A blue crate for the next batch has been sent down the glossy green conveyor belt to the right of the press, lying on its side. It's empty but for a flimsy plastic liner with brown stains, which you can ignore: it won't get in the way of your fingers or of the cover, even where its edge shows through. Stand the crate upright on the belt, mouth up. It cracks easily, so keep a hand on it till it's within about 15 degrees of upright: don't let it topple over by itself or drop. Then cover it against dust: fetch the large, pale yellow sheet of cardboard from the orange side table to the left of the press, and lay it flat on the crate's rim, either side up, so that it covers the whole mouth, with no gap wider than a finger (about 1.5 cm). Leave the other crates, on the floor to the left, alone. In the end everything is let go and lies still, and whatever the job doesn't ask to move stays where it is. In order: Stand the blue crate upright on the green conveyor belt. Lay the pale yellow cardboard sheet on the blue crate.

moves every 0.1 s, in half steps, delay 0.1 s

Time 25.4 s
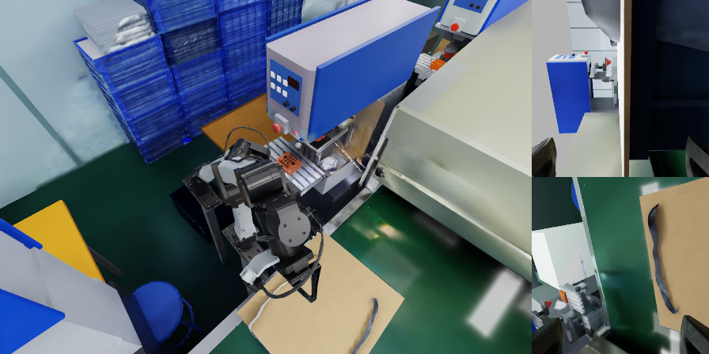C553 R519646287536572441463569562073 L549729355560501420499600500085

L458494541
L450470540504500498500
L450436532503502492500
L455414519504504488500
L462420511504504491500
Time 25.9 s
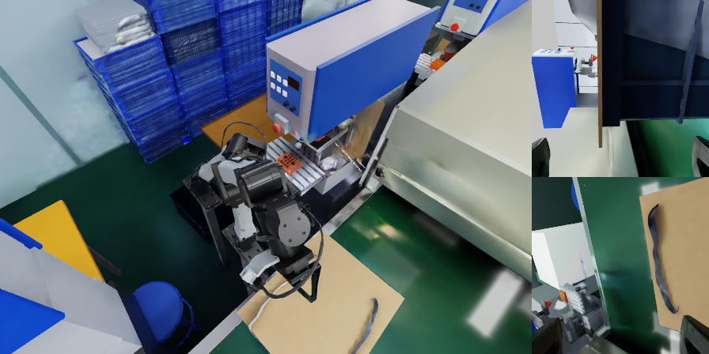C553 R519646287536572441463569562073 L542730363561507421492600503089

L472454504504502495500
L479480501
L487494500
L489494501
L490490500
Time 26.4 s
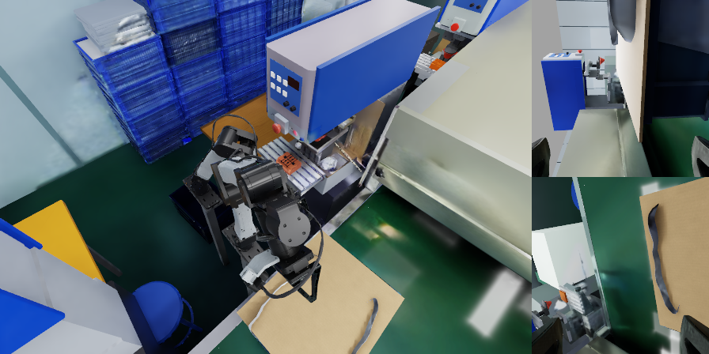C553 R519646287536572441463569562073 L539724364561507421494600504089

L490488500
L493486500
L496484499
L498488499
L498496499
